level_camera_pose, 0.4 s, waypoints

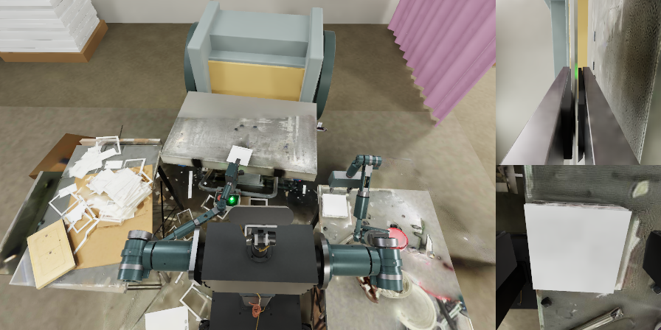R 459 1192 608, -1 100 0, 100 1 -4, 80. L -69 1193 792, 27 6 96, -1 100 -6, 1. Camera 1320, -1 84 54, 100 1 0
R615798402499600500600501496080 L483798448527506596499600494001

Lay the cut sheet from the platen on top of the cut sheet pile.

L449796452511510599502599490000
